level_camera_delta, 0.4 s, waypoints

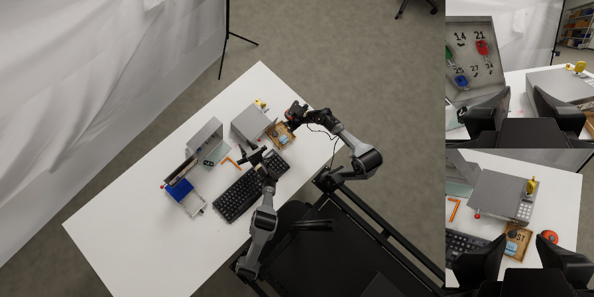R 314 1253 518, -44 85 29, 55 0 84, 52. L 95 1283 396, -50 23 83, 86 4 51, 41. Camera 1434, -1 96 28, 100 1 0

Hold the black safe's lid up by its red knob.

R500500500500500500501 L594544496489526491501
